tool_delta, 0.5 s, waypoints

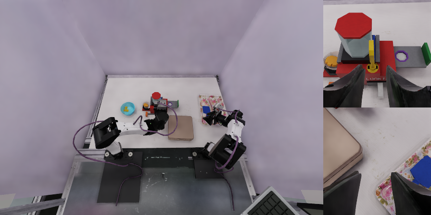R 329 804 408, -65 37 66, 72 0 70, 42. L 1 760 461, 4 13 99, 100 0 -4, 33. Camera 945, 1 86 51, 100 -1 0

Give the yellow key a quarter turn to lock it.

R500500500500500500499 L512489456503498502508
